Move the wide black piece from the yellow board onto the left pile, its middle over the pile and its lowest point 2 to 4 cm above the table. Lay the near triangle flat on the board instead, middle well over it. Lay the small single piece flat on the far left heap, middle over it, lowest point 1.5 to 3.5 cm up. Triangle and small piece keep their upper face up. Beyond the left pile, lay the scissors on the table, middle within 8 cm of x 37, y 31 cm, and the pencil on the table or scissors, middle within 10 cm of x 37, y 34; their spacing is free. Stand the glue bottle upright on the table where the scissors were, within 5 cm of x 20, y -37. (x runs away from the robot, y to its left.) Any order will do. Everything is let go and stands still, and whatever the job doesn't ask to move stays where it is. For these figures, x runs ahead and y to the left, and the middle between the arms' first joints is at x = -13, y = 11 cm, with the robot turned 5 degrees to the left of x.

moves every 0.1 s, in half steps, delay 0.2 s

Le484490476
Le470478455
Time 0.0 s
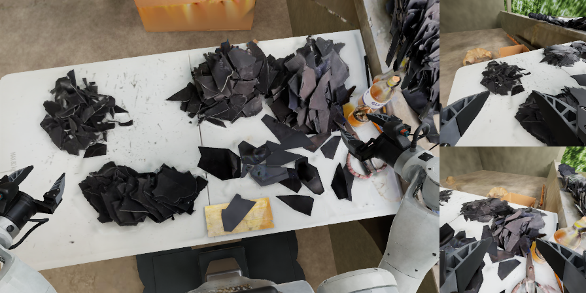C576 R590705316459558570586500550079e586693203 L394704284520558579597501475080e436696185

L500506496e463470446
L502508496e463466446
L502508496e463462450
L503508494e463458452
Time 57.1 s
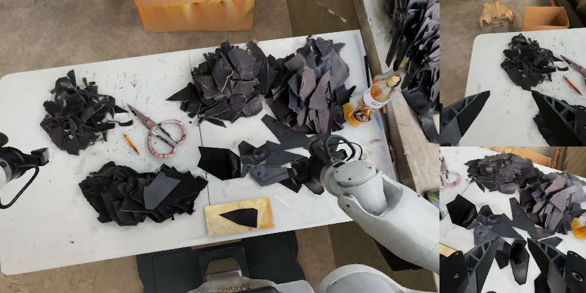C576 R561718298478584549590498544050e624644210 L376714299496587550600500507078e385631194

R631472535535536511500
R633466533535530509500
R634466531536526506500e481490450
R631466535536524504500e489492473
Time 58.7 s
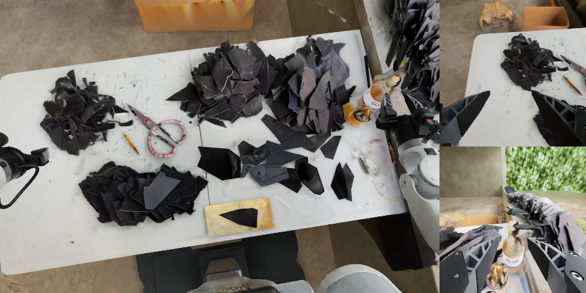C576 R619705335503534594600500497050e622649204 L376714299496587550600500507078e385631194

R502506520
R502512538
R501510552
R502508559
R503502555
R501494552
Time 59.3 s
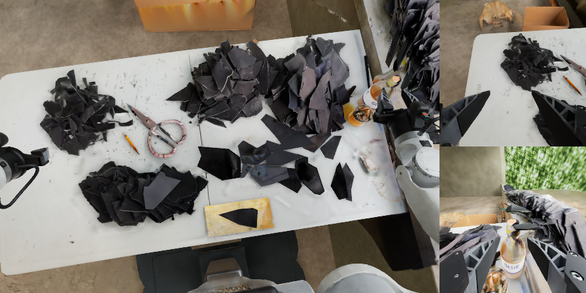C576 R620709340503535594600500496050e623649210 L376714299496587550600500507078e385631194

R499490534504498498460e502482540
R500482518504498498460e502486518
R499492506500500498464
R500500500500500500472
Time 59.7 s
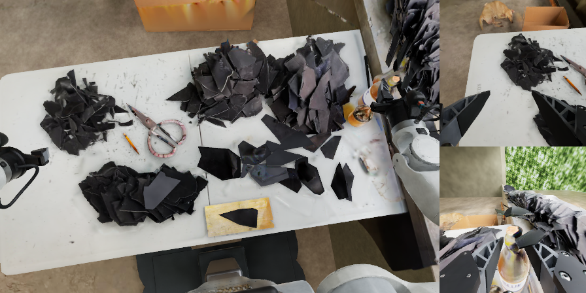C576 R620711348503534594600500497036e624646221 L376714299496587550600500507078e385631194

R500500500500500500472
R500500500500500500472
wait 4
R500480500
R500458500
R498430500
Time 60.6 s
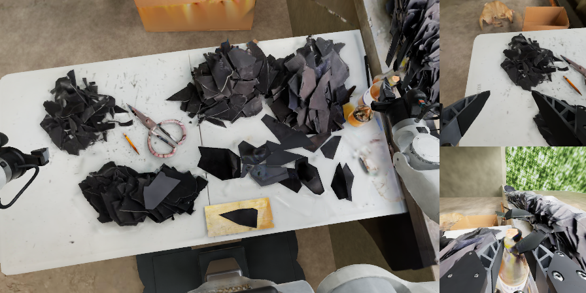C576 R620709349503534594600499497027e624645221 L376714299496587550600500507078e385631194

R498420496
R499412494
R499412494
R500424498e500492480
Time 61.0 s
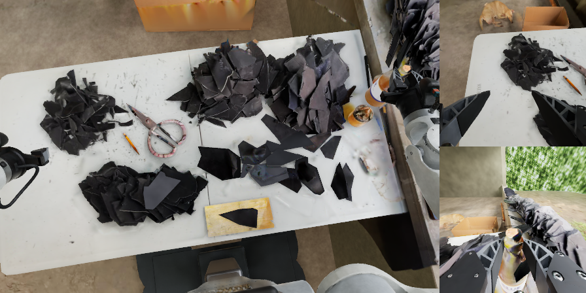C576 R620694349503535594600499497027e624645215 L376714299496587550600500507078e385631194

R500436500e501488488
R496472498
R496488500
hold
